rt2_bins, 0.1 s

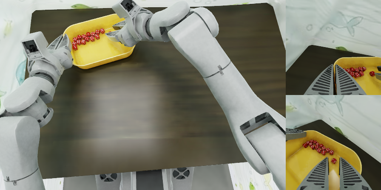R 635 125 41, 43 56 -71, 79 -61 -1, 33. L 600 291 53, 85 4 -52, 14 -98 15, 5. Camera 228 38 640, 26 -3 -97, -2 -100 3

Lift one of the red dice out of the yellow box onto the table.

0 128 128 128 128 128 128 183 128 128 128 128 128 128 253
